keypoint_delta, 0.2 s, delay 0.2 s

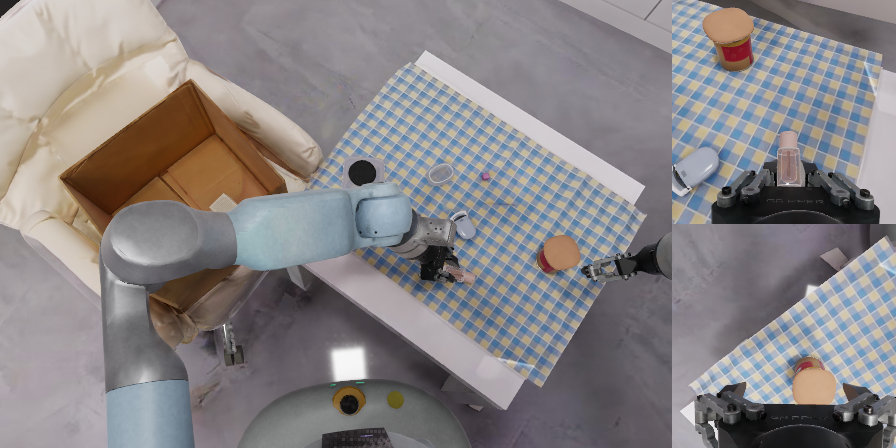R 474 925 202, -4 99 16, -96 1 -27, 103. L 232 1042 207, 55 82 -16, -26 -1 -96, 25. Camera 1075, 0 96 28, 100 0 0

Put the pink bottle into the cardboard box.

R500500500 L451428516506500524493500476
